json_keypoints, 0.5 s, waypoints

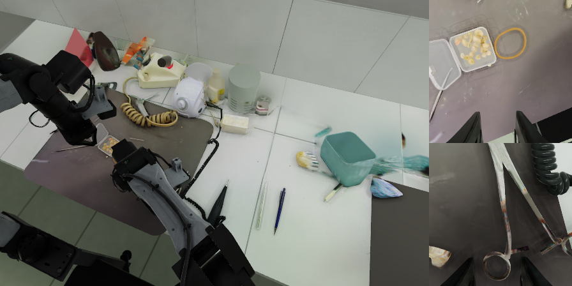R 227 100 16, -1 1 -100, -42 -91 0, 36. L 286 310 142, 6 -4 -100, -46 -89 1, 27. Camera 101 -119 720, 45 18 -88, 38 -93 0
{"right": {"points": [228.2, 98.5, 135.9, 238.7, 124.8, 16.0, 215.3, 74.3, 15.8]}, "left": {"points": [279.0, 314.7, 262.0, 275.1, 289.2, 142.5, 296.8, 330.9, 142.1]}}

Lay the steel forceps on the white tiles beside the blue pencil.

{"right": {"points": [230.5, 98.0, 123.0, 237.4, 115.4, 2.4, 218.5, 75.6, 3.6]}, "left": {"points": [279.0, 314.6, 261.9, 274.9, 289.1, 142.4, 296.6, 330.8, 142.0]}}
